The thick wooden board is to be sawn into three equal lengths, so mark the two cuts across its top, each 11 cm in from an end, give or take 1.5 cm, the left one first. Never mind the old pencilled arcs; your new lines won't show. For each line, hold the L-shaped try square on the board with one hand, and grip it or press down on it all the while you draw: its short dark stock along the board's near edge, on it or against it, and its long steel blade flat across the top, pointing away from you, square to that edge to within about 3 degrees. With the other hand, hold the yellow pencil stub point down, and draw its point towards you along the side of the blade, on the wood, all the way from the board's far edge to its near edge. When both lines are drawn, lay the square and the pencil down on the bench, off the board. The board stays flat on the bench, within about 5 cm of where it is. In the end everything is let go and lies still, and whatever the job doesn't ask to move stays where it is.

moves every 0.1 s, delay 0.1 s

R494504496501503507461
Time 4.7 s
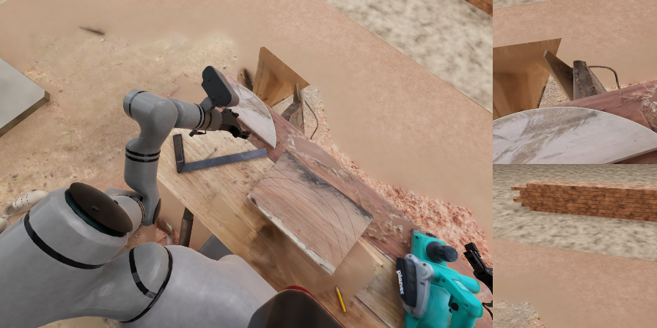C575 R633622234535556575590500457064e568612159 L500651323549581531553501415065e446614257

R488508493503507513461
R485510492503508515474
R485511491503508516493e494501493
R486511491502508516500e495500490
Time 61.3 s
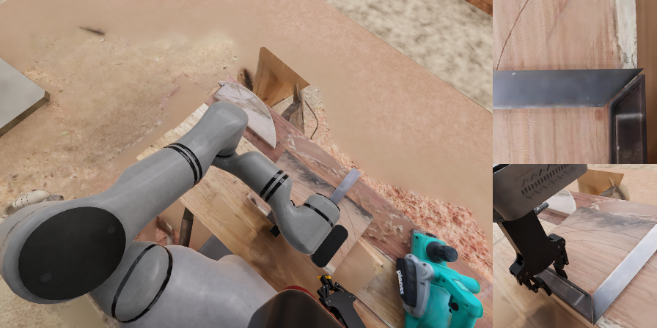C575 R556656213474569568595532504006e573572113 L529669250500600499431500427030e490590286

R513501489485501503494
R511501489485501503494
R511501489485501503494
R511500490485503503494
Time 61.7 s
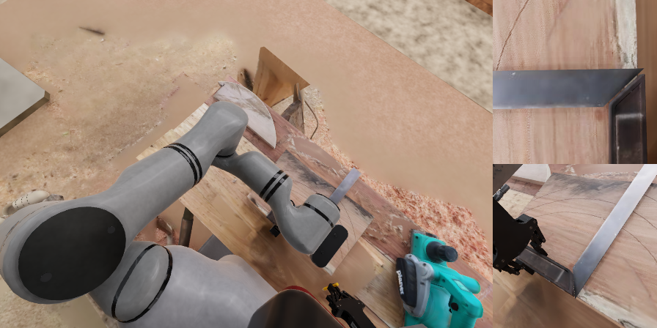C575 R561657208471581551592539491006e586565120 L529669250500600499431500427030e490590286

R511500490484504503494e517497517
R511501489485503502494
R510501490485504502494
R509500490484505503494
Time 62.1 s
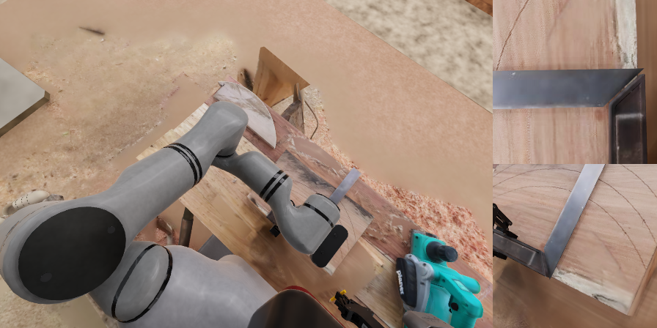C575 R565658202470590533588539474006e593563127 L529669250500600499431500427030e490590286

R510501490484504502494
R510502490484505501494
R508503492485505501494
R507504492485505501494
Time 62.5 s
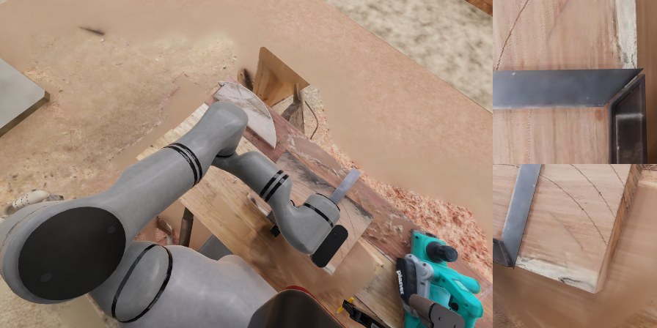C575 R570660197471595513585532457006e600563137 L529669250500600499431500427030e490590286

R505507493485505500494
R504509494485505500494
R503511496485505499494
R502512498484506499494
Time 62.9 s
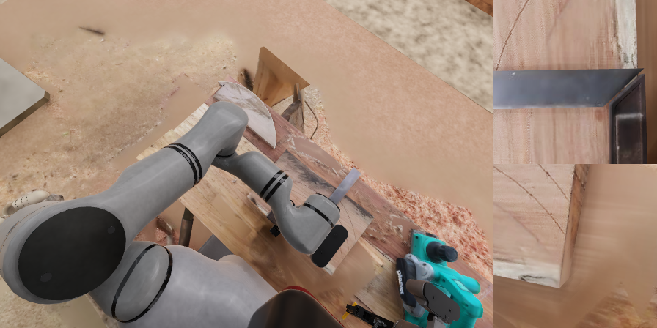C575 R574664192472596493579519442006e604566150 L529669250500600499431500427030e490590286

R499514501485505499494
R497514502485505498495
R496513502490503499495
R497511504496500500495
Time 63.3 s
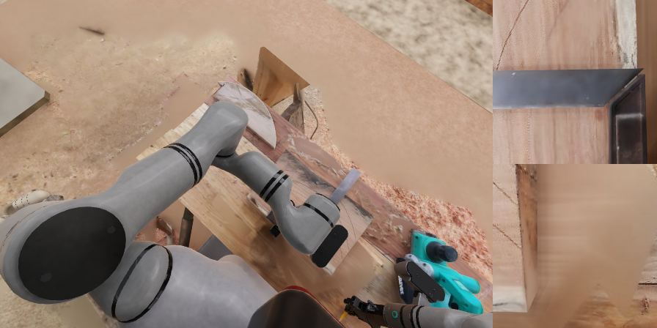C575 R574670192473593476574504433006e605572163 L529669250500600499431500427030e490590286

R497510501497500500494
R497508502
R497506502499500500495
R498506502498500500495
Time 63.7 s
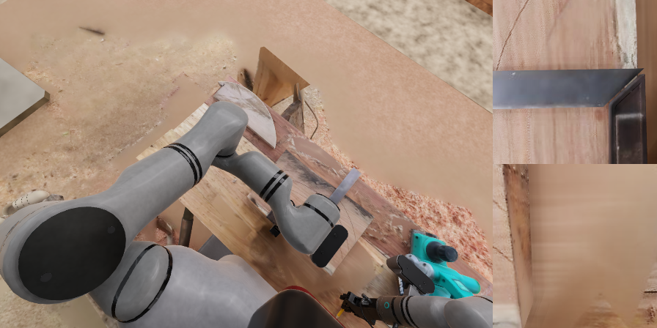C575 R574674191474593473574502433006e604575167 L529669250500600499431500427030e490590286

R498507502
R498506502499500500495
R498503502
R497501503
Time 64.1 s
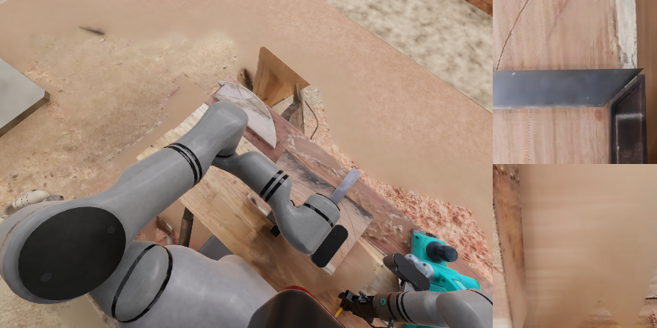C575 R574676191474592471573500432006e603577168 L529669250500600499431500427030e490590286

R498500503
R498500503
R498500502
R498499502
R498499502
R498500502
R498500502
R498500502
R498500502
R498499502
R499499502
hold
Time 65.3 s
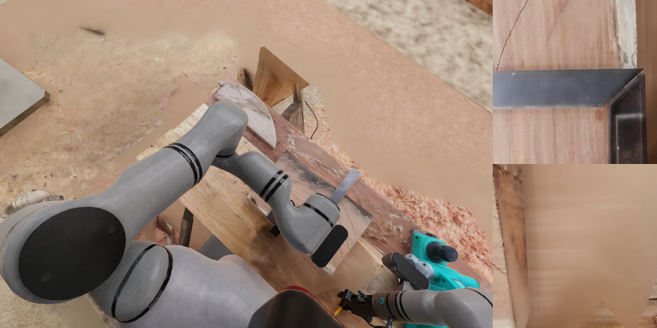C575 R574676192474592471574500432006e603577169 L529669250500600499431500427030e490590286

hold
R499502501
R499504501
R499504501
R499503500
R499503500
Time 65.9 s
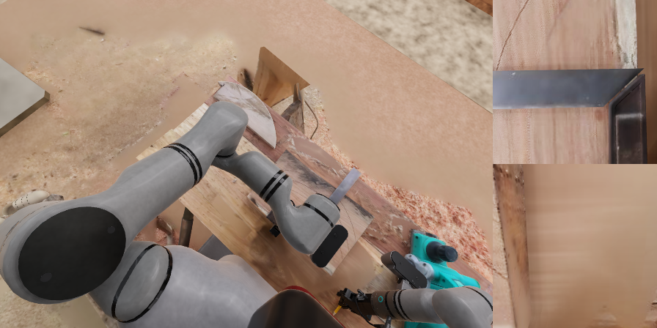C575 R574677192474592471574500432006e603578169 L529669250500600499431500427030e490590286

R500504499
R500504499
R499504499
R499504500
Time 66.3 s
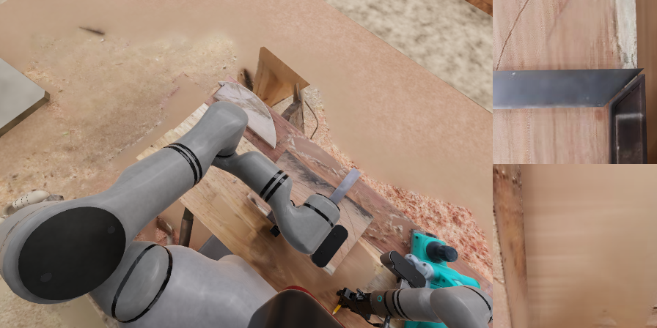C575 R574678192474592471574500432006e603578169 L529669250500600499431500427030e490590286

R500500500
R500500500
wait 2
R499498500500500500514
R499497500500500500511
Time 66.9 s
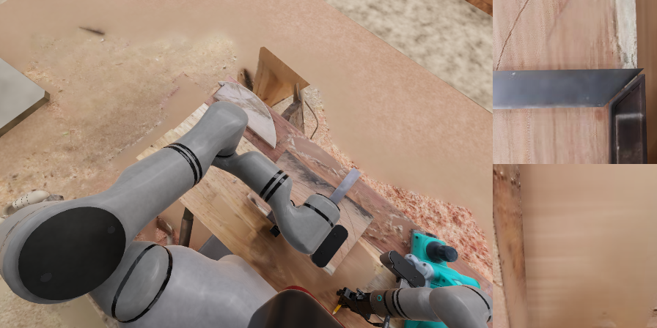C575 R574678192474592471574500433007e603578169 L529669250500600499431500427030e490590286

R500496500500500500517
R501495500500500500510
R504480504500500500520
R508465509500500500516
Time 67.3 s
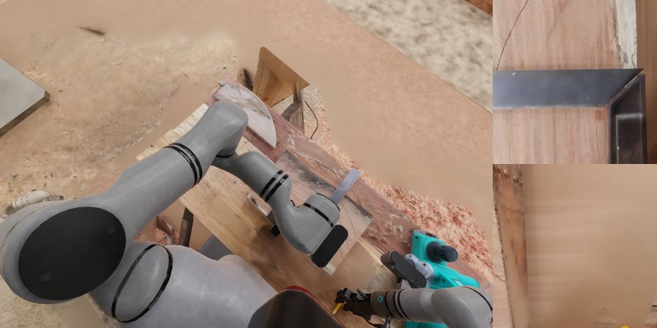C575 R574675192473592471574500432030e604576170 L529669250500600499431500427030e490590286

R512455512500500499509
R511452510
R507471506
R504491501
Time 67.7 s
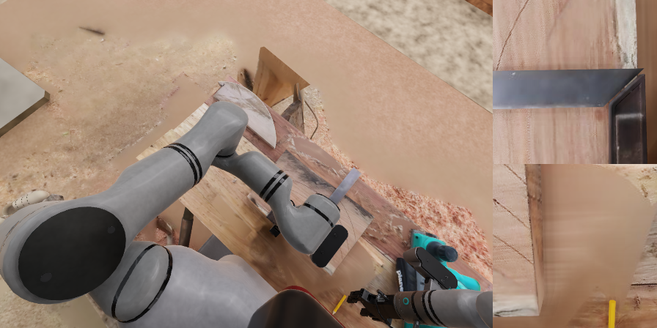C575 R578659197474592472574500432039e606568171 L529669250500600499431500427030e490590286

hold
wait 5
L500488500
L500474501
L502466501
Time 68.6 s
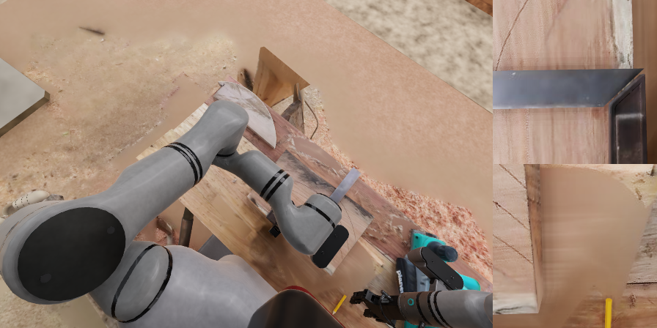C575 R578659196474592471574499432039e606567171 L529664250500600499432499427030e492589286

L501466502
L501480501
L501494502
hold
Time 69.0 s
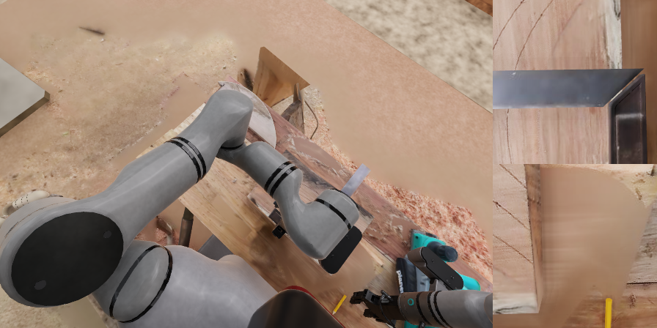C575 R578659196474592471574500432039e606567171 L529656250500600499431499427030e493585288

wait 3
L500500501e498500501
L499501504499500499490e494501504
L498503508497501499490e488501508
L497505512496501499490e482502511
L495506516496500499490e477502513
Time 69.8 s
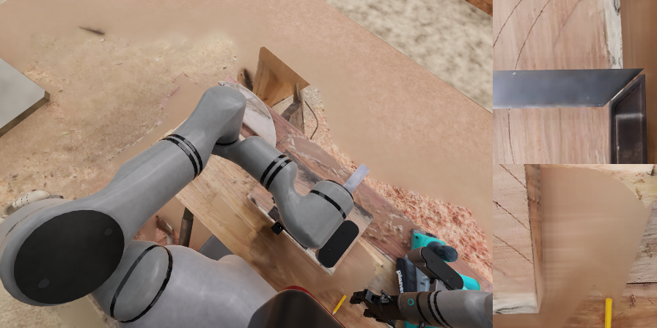C575 R578659196474592471574500432039e606567171 L528657253501600496430498429030e489585291

L492508520495500498490e471502515
L489509524495501498490e464501516
L484510528495501498490e459500515
L480511531496501497490e454499514
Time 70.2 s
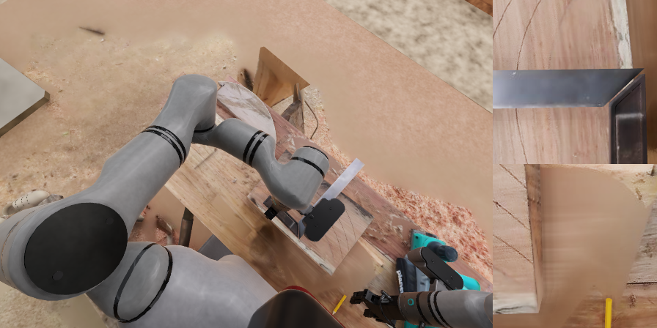C575 R578659196474592471574500432039e606567171 L524660262504599489427495432030e475585296

L475512534497501496490e449497511
L470512535498502496490e446495508
L464512536499502497490e445492504
L458512536500502497490e444488499
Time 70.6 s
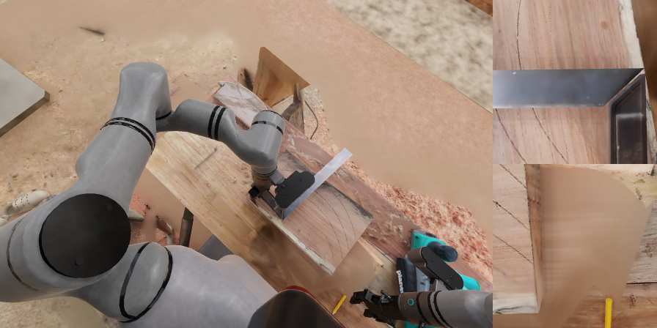C575 R578659196474592471574500432039e606567171 L513665276509599485423498437030e455583299

L453511535501502498490e444485495
L448510533503503499490e446482491
L445508530504504499490e449479488
L441505527504504500490e452475485
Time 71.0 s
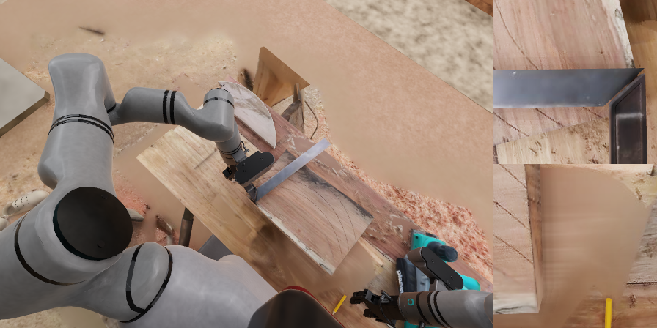C575 R578659196474592471574500432039e606567171 L493669290511599488418503443030e433576297

L440503524504505501490e457473483
L440501520505506502490e463472482
L442499516505505503490e469472482
L445497513504506504490e475473483
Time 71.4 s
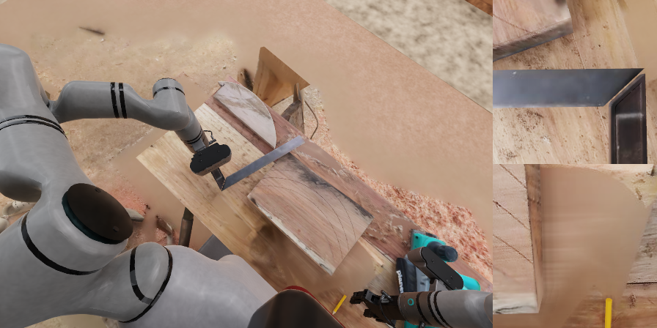C575 R578659196474592471574500432039e606567171 L469670299508600494412504453030e418566290

L450496510504506504490e480474484
L456495507503505504490e484476486
L462494504502505504490e488479488
L470495503502504503490e491483490
